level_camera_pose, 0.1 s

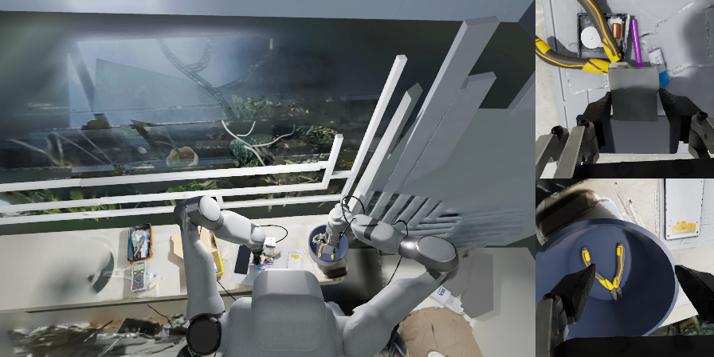R 269 1309 480, -10 100 0, -97 -10 24, 77. L -40 1416 461, 0 100 0, -6 0 -100, 46. Camera 1470, 0 83 56, 100 -1 0
R567827370490600500403490524077 L490854365500600500494500400046

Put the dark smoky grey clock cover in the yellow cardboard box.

R561821365483599501407484533078 L490848365500600500493500400000
